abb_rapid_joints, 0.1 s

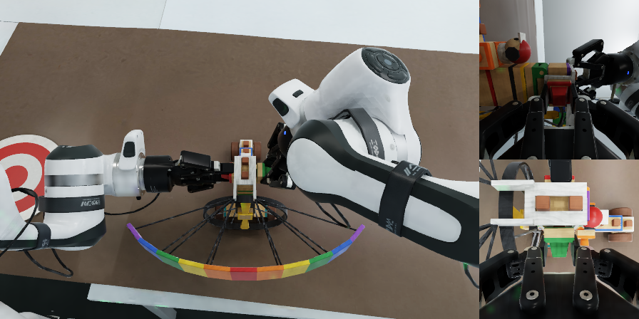R joints 23 -14 19 -134 30 134 -69, 346 -6 186, -2 39 -92, 100 9 1, 31. L joints -29 -14 6 -162 -111 104 61, 340 71 185, 12 -99 0, -1 0 100, 31. Camera -7 8 859, 49 6 -87, 10 -99 -1
T_ROB_R: MoveAbsJ [22.6,-14.2,19.0,-134.3,29.6,134.1,-69.3], vmax, fine, tool0;
T_ROB_R: g_MoveTo 30.9;
T_ROB_L: MoveAbsJ [-28.5,-14.3,5.7,-162.0,-110.8,103.6,61.0], vmax, fine, tool0;
T_ROB_L: g_MoveTo 30.9;

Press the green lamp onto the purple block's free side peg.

T_ROB_R: MoveAbsJ [22.7,-14.1,19.3,-134.1,29.5,134.2,-69.0], vmax, fine, tool0;
T_ROB_R: g_MoveTo 0.3;
T_ROB_L: g_MoveTo 0.5;
